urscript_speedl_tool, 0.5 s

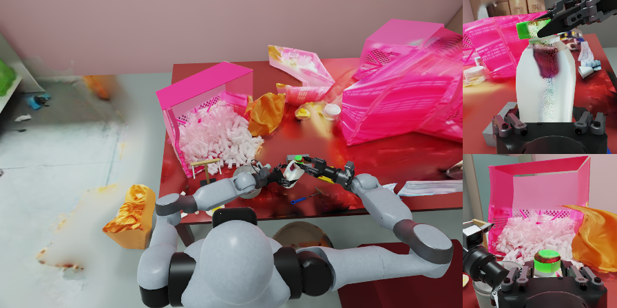R 324 1004 646, -78 24 58, 60 2 80, 42. L 324 1123 647, 88 31 36, 34 11 -93, 81. Camera 1256, 0 83 56, 100 0 0

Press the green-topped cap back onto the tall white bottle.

speedl(in_tool([-0.002, 0.001, -0.001, 0.00, -0.01, 0.00]), a=5) # right
rq_move(255) # right
speedl(in_tool([0.001, -0.001, 0.001, 0.01, 0.00, 0.00]), a=5) # left
rq_move(141) # left
